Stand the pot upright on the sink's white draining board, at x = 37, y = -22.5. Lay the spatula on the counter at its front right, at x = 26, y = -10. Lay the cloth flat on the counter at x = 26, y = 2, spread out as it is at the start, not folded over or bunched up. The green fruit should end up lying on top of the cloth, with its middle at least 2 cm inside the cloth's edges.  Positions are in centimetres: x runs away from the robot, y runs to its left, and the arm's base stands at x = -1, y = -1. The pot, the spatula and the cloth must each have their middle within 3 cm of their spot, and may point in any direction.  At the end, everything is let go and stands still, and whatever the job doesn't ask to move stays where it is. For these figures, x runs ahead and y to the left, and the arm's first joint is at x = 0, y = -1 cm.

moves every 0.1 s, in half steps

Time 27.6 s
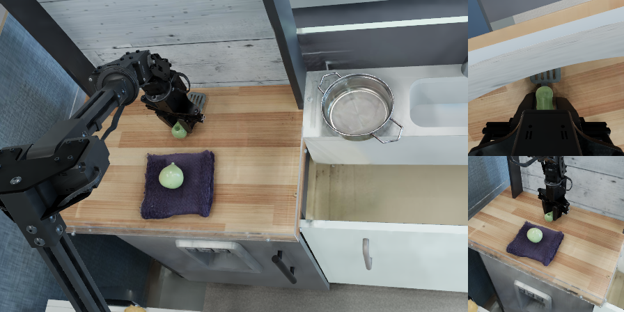C560 R435671351501600502409500541022

R499500497500498500487
R500500500500500500488
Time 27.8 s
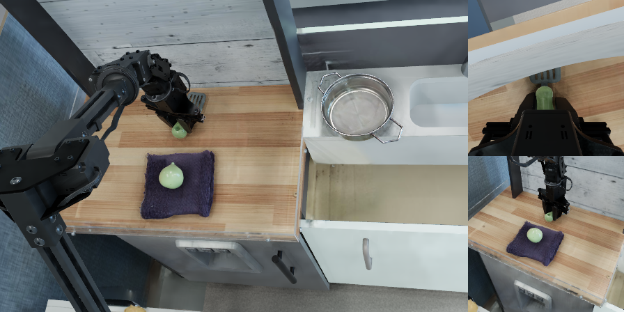C560 R435671351501600502409500541021

R500500500500498500494
R500500500500498500494
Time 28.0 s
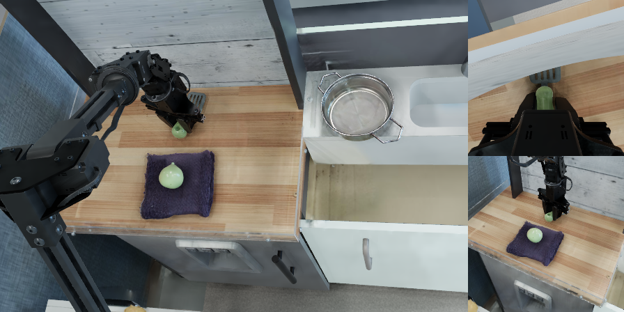C560 R435671351501600502409500541021

R501482498500500500494
R501462498500500500504
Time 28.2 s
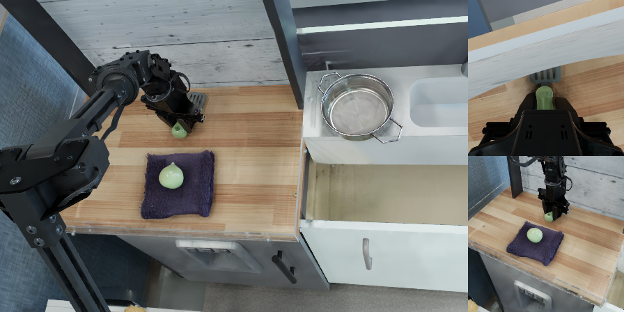C560 R435671351501600501409500541021

R509454488
R518450481
